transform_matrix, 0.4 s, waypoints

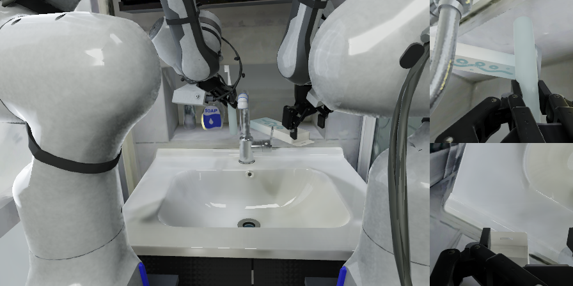R 522 -187 104, 29 -8 -95, -42 88 -20, 89. L 654 31 163, 53 -50 -68, 64 76 -6, 24. Camera -305 -6 375, 94 9 -34, 8 -100 -5
right matrix: -0.861 -0.421 0.286 0.522 -0.460 0.884 -0.080 -0.187 -0.219 -0.201 -0.955 0.104; gripper: 0.089
left matrix: -0.549 0.643 0.535 0.654 0.405 0.764 -0.503 0.031 -0.731 -0.060 -0.679 0.163; gripper: 0.024

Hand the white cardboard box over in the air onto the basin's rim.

right matrix: -0.785 -0.504 0.359 0.575 -0.544 0.839 -0.012 -0.183 -0.296 -0.205 -0.933 0.091
left matrix: -0.535 0.649 0.540 0.662 0.451 0.761 -0.467 0.030 -0.714 -0.007 -0.700 0.152; gripper: 0.000
